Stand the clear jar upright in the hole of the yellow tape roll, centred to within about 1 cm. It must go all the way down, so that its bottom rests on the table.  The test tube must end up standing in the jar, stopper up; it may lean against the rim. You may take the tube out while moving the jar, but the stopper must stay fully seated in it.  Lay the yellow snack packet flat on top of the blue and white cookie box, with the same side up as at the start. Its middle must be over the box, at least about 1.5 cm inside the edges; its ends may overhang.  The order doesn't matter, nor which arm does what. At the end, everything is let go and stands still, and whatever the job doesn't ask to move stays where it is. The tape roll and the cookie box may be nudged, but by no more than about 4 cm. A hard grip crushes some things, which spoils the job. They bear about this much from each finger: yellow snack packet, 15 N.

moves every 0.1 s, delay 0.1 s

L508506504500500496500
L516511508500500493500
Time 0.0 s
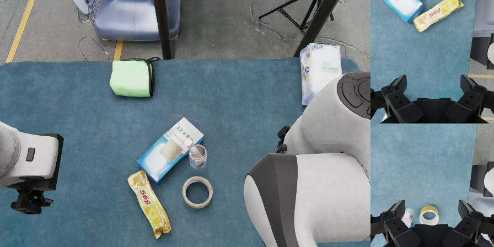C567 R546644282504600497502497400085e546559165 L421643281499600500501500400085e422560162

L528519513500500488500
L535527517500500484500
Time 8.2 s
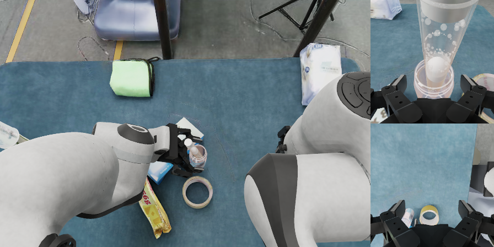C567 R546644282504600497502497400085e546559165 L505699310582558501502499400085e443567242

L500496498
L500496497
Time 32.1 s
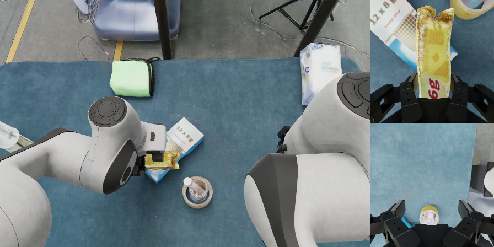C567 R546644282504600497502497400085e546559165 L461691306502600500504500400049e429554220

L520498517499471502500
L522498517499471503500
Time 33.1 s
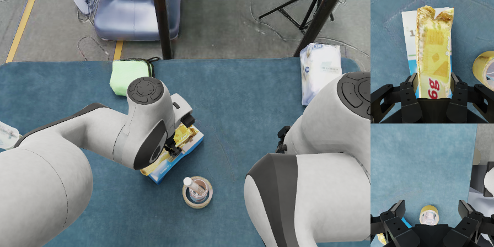C567 R546644282504600497502497400085e546559165 L477692316503600500563498423049e435559231

L501521506501494503500
L499513505502497503500
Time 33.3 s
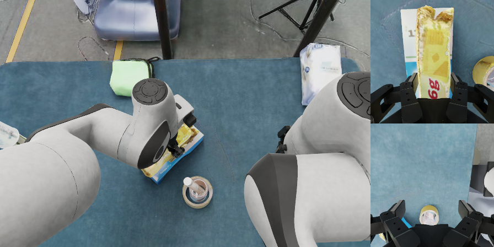C567 R546644282504600497502497400085e546559165 L479696316502600498568497427049e436561234

L499505505502498503500
L499499505502498502500
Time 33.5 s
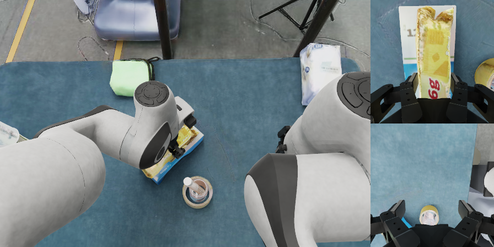C567 R546644282504600497502497400085e546559165 L479699316502600498569497427049e437562236

L499498504502498502500
L499499504502498502500
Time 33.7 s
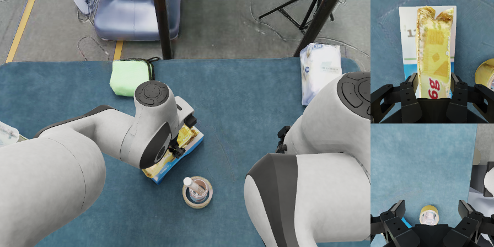C567 R546644282504600497502497400085e546559165 L479699316502600498569497428049e437562236

L499499504502498502500
L499499503502499502525
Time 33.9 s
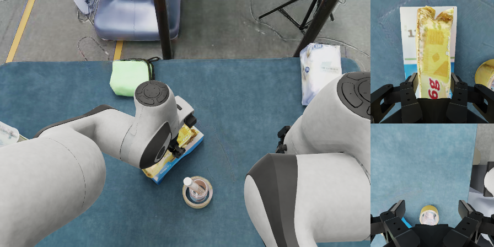C567 R546644282504600497502497400085e546559165 L479699316502600498569497428049e437562236

L499499502502500502525
L499499501501500501525
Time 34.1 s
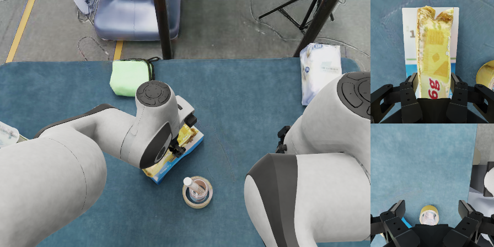C567 R546644282504600497502497400085e546559165 L479699317501600499570499428056e438562236

L500499500501500500513
hold
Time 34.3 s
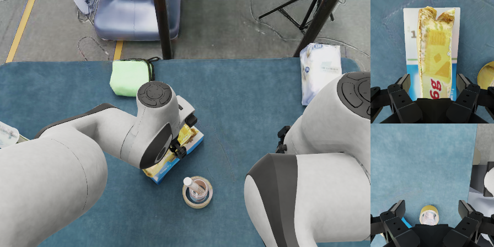C567 R546644282504600497502497400085e546559165 L479699317500600500570500428074e438562236

hold
hold
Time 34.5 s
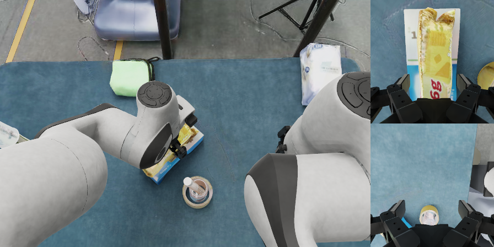C567 R546644282504600497502497400085e546559165 L479699318500600500570500428075e438562236

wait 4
L499492498500500500510
L499484498500500500510
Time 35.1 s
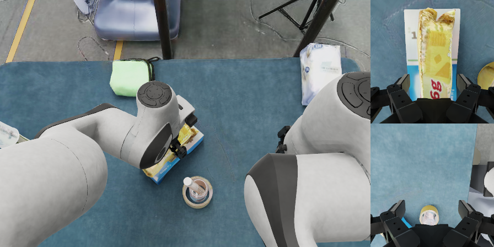C567 R546644282504600497502497400085e546559165 L479699318500600500570500428075e438562236

L499470498500500500510
L499456498
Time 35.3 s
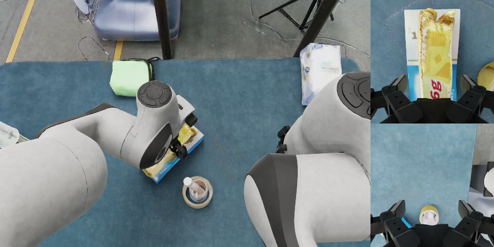C567 R546644282504600497502497400085e546559165 L479698318500600501570500428084e438562236

L499442497
L499433496
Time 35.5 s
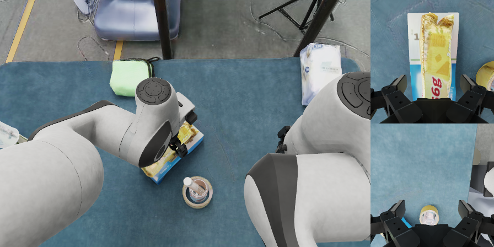C567 R546644282504600497502497400085e546559165 L479694318500600501570501428085e437560233

L500448495
L500466494
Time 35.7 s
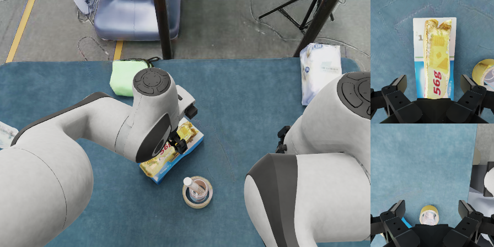C567 R546644282504600497502497400085e546559165 L479685319500600502570501429085e435558229

L501484492
L501496492497500499500
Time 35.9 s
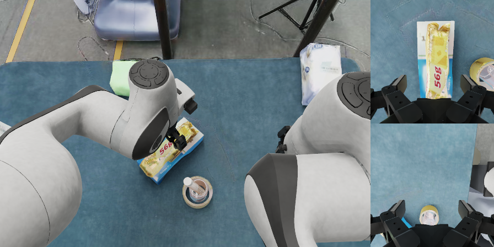C567 R546644282504600497502497400085e546559165 L478679319500600503570502429085e434556226

L501499492497500499500
L502499493497500499500
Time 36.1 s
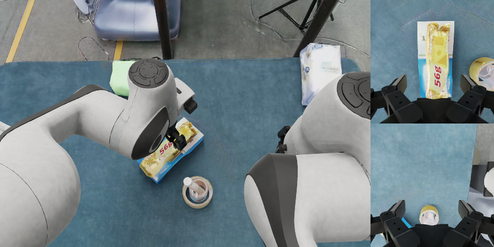C567 R546644282504600497502497400085e546559165 L478679319500600503570502429085e434556225

L502499494
L502498496
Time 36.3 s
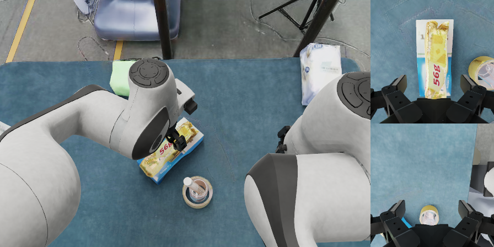C567 R546644282504600497502497400085e546559165 L478679318499600501570501429085e434556225

L501498498
L499497500
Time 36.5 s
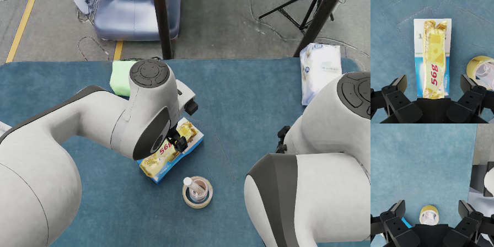C567 R546644282504600497502497400085e546559165 L479679317500600500571500429085e434556225

L498497500
L498497501
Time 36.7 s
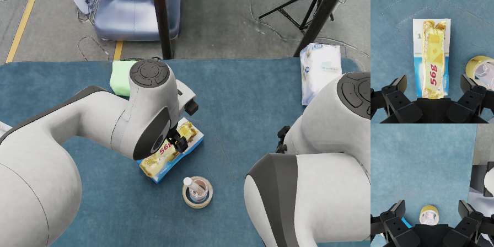C567 R546644282504600497502497400085e546559165 L479679317500600500570500429085e434556225

L499497500
L500498500
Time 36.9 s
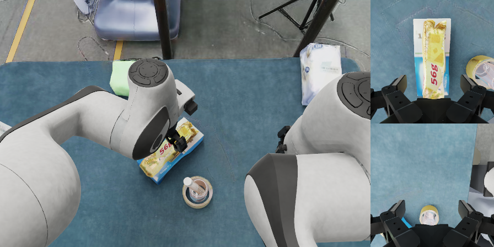C567 R546644282504600497502497400085e546559165 L479679317500600500570500429085e434556225

hold
hold
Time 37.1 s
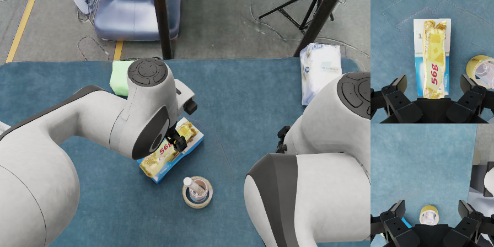C567 R546644282504600497502497400085e546559165 L479679317500600500570500429085e433556225

hold
hold
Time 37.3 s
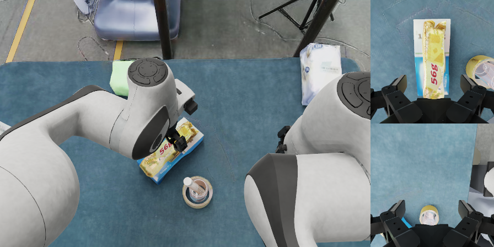C567 R546644282504600497502497400085e546559165 L479679317500600500570500429085e433556225

hold
hold
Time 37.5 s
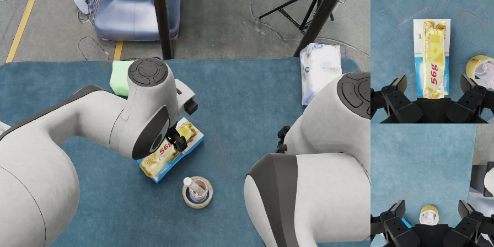C567 R546644282504600497502497400085e546559165 L479679317500600500570500428085e433556225

hold
hold
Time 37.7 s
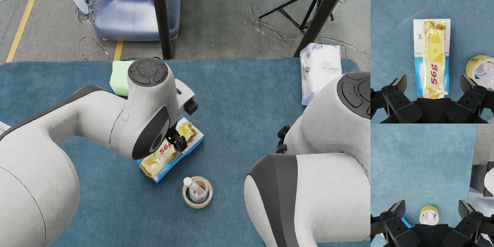C567 R546644282504600497502497400085e546559165 L479679317500600500570500428085e433556225

hold
hold
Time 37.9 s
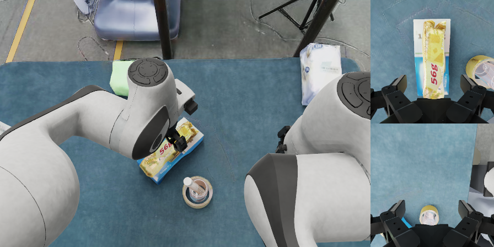C567 R546644282504600497502497400085e546559165 L479679317500600500570500428085e433556225

hold
hold
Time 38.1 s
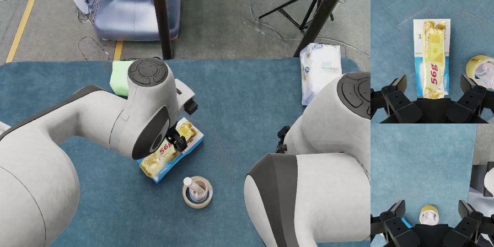C567 R546644282504600497502497400085e546559165 L479679317500600500570500428085e433556225

hold
hold
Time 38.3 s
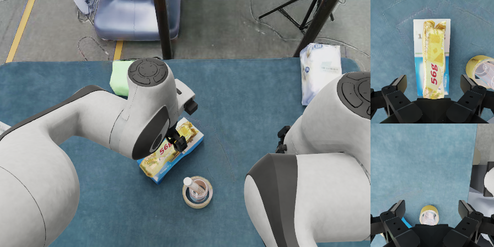C567 R546644282504600497502497400085e546559165 L479679317500600500570500428085e433556225

done
